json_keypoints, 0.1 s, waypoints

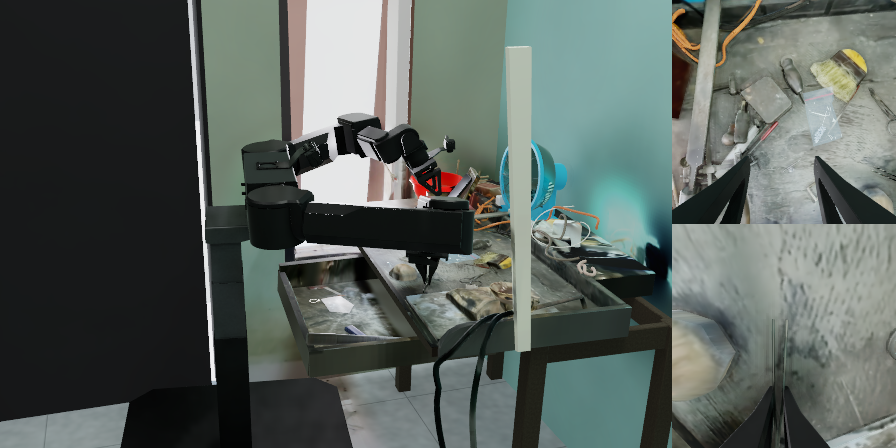R 491 -35 13, 5 12 -99, 93 -37 0, 7. L 562 191 175, 50 0 -87, 1 -100 1, 49. Base. Camera 24 -1754 806, 13 93 -34, 99 -14 0
{"right": {"points": [485.0, -49.0, 131.7, 478.0, -29.7, 12.7, 503.2, -39.8, 12.7]}, "left": {"points": [502.2, 191.3, 278.9, 562.2, 156.4, 175.0, 561.6, 225.4, 174.5]}, "base": [0.0, 0.0, 0.000]}

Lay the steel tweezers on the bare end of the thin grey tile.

{"right": {"points": [484.8, -49.6, 133.8, 479.3, -31.6, 14.7, 500.5, -40.2, 14.7]}, "left": {"points": [502.8, 191.6, 279.0, 562.7, 156.2, 175.1, 562.0, 226.4, 174.5]}}
